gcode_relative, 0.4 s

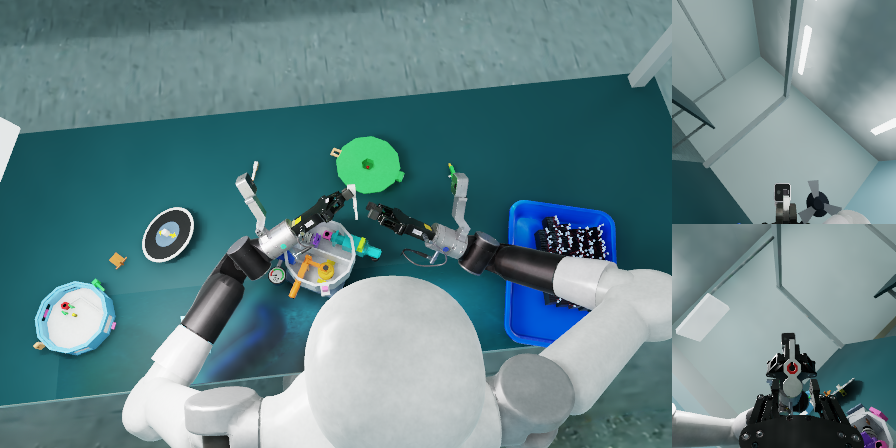R 406 -55 276, 34 88 34, 70 -1 -71, 36. L 438 3 308, 36 -85 37, -71 1 71, 6. Camera 8 51 1260, 36 -2 -93, -9 -100 -1

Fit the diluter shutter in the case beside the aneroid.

T1 G91 G1 X5.5 Y14.9 Z7.1 A-0.5 B0.5 C-0.1 S36.8
T2 G91 G1 X0.0 Y0.0 Z0.0 A0.0 B0.0 C0.0 S0.0
